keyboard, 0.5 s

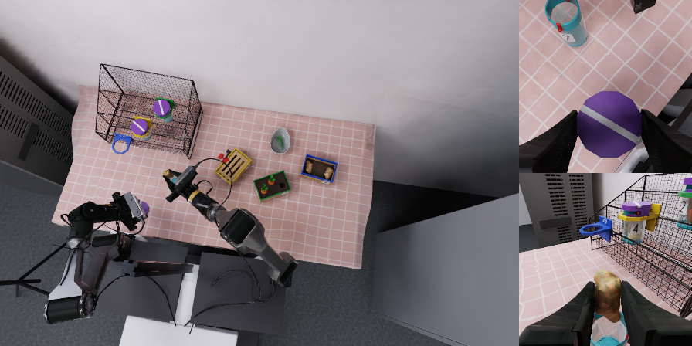R -325 1085 326, -76 20 62, 63 0 77, 24. L -420 1093 199, 36 91 23, 52 1 -85, 59. Camera 1212, 1 96 29, 100 -1 0

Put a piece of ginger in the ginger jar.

R> a1 f21 w2 x6 L> x41
